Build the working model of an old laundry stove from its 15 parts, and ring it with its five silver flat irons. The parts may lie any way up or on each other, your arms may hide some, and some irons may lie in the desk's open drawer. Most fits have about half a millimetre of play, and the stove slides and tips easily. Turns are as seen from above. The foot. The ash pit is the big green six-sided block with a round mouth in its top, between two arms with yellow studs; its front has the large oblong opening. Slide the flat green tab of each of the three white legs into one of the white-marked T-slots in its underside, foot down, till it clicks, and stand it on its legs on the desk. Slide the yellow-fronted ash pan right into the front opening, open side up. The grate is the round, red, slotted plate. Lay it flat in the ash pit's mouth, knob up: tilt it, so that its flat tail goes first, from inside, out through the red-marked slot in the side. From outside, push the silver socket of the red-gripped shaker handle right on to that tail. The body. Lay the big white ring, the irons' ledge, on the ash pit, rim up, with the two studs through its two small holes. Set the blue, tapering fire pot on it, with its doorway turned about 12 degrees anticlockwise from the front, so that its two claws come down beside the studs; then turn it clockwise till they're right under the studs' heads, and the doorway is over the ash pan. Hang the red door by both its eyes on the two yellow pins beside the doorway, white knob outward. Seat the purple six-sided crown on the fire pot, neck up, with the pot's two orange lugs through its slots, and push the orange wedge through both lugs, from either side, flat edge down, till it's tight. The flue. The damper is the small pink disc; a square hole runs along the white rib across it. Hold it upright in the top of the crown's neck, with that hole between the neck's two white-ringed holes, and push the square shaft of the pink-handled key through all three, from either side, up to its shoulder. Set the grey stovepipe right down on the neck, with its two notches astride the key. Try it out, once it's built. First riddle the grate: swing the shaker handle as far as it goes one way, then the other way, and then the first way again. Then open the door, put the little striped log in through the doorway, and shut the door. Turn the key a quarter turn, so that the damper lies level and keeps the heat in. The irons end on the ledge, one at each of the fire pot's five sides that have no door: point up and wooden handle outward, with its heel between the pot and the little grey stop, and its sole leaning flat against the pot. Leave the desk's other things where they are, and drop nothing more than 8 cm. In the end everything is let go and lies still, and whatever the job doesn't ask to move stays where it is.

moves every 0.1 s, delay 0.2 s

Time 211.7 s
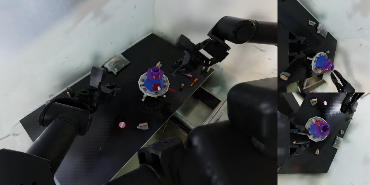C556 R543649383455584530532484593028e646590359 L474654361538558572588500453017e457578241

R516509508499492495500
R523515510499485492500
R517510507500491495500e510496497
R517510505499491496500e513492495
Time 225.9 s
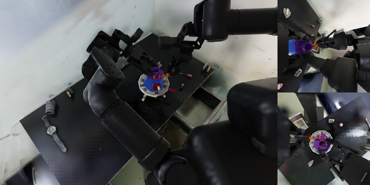C556 R539646375479598494480501598011e623572352 L521644378579551465460500408040e471595318

hold
R495500499
R491500498
R488500497
R488500497
R492500498
R494501498
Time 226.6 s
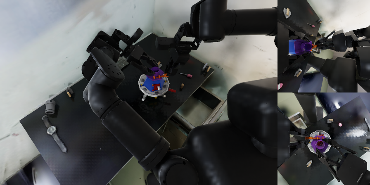C556 R535646374479598494480501598011e620572352 L521645378579551465460500408040e471595318

R493501498
R492501498
R495501499
R495501499 L501500500
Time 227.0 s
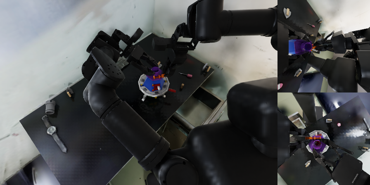C556 R533646374479598494480501598011e617573352 L521645378579551465460500408040e471595318

R493501498 L502500500
R491501498 L503500500
R491500498 L503500500
R493500498 L503500500
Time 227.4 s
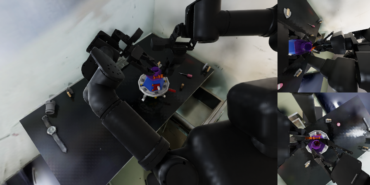C556 R532646374479598494481502598011e615573351 L521645378579551466460500408040e471595318

R495500498 L503500500
R495500498 L503500500
R495500499 L503500500
R495500499 L503500500
R495500498 L503500500
R495499498 L503500500
R495499499 L503500500
R495500499 L504500500
R495500498 L504500500
R496500499 L503500500
R495499499 L503500500
R495499499 L503500500
R498500499500499500514 L502500500500500500514
R500500500500500500512 L500500500500500500510
R500495500500500500509 L496498501500500500508
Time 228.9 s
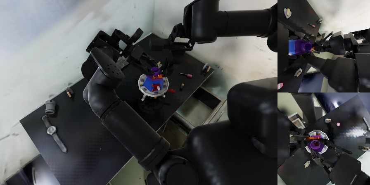C556 R531646373480598494481502598011e614573351 L521645378578552466460500408041e471595318

R502491501 L493496503
R505481503501501501500 L483490506
R509474504 L475485507501500501500
R513481504501503505500 L474489495503499506500
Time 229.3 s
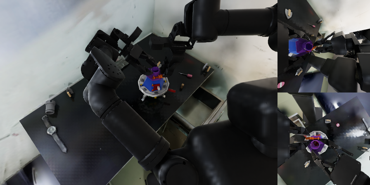C556 R531644373479598494481502598021e615572351 L518643378578552465459500409049e471595318

R515493504502505509500 L476495481504499509500
R515500502501505508500 L479495477503499508500
R513503500501504508500 L482496475504500508500
R513506500501505509500 L482498471504500509500
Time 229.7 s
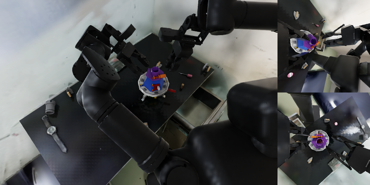C556 R536638376471596498486498599021e625571352 L508640374573560467460500408049e467590312

R516508501500505510500e539510504 L481498469505500510500
R509505499499502505500e523502500 L490498482503500506500
R511505502500503505500 L490497483502500505500
R512506502501505508500 L485501475503500509500
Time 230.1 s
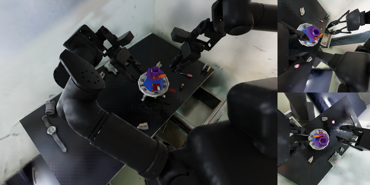C556 R541640376459591501494496600021e639576354 L501640363565570471459500409049e461582299

R516508502500506510500 L481499470505499510500e486491458
R514508500500504510500 L482498469505500510500e486494457
R515508500500504510500 L483498470505500509500
R515508500500505510500 L484498471505500509500
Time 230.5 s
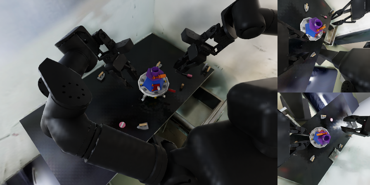C556 R546642378449586506502494600021e652581354 L494641353555580475459499409049e457578287

R516509500500505511500 L484508474505499511500
R517509501499505511500 L486518476506499512500
R515509501499504509500 L490517480505500509500
R513507501500504509500 L494521486504500508500
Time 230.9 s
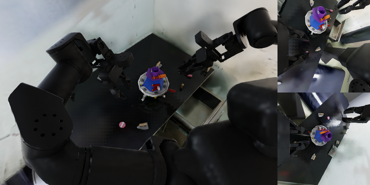C556 R552645379436576511510494599021e667590351 L486643341541589481460499408049e453578271

R513507500500504510500 L494529490505500510500e500501485
R515508501499504510500 L495533489504500510500e500501486
R513509500498504509500 L494532489504500510500
R512509500498503508500 L495533490504500509500
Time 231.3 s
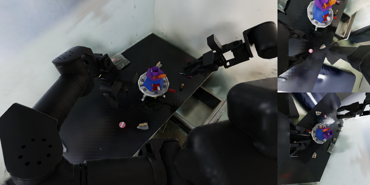C556 R558647381427566516517496598021e679598345 L482654336528595487460499408049e452580262

R511507499499503507500 L495533489504500509500
R507505499499502504500 L498520493502500505500
R502503498 L498519493502500506500
L495526494504499508500
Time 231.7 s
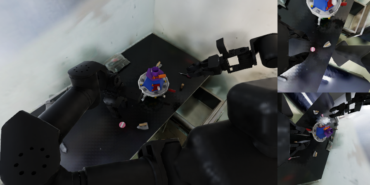C556 R562649382421558519523499597021e687604339 L480667332515599493459499409049e452580258

L497527490502500507500
L497521492502500506500
L498517495501500504500
L499515496e497506501
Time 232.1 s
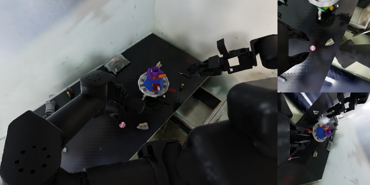C556 R563650381420558519523500597021e688605338 L478677330505600498460500408049e453579257

L499513498501500502500e497507500
L499510498
L500508498
L499507499500499501500
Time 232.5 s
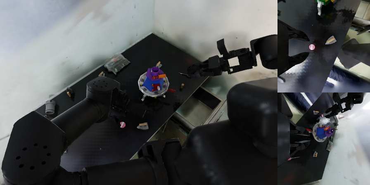C556 R563650381420558518523500597021e688605338 L477682328501600499459499409049e452580257

L500507499
L500507499501500501500
L500506500
L500504499
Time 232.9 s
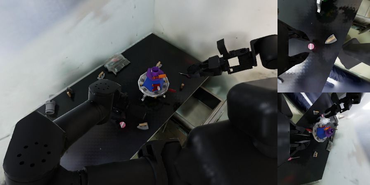C556 R563650381420558518523500597021e688605338 L477685328500600499460499408049e452581258

hold
hold
hold
L499506501
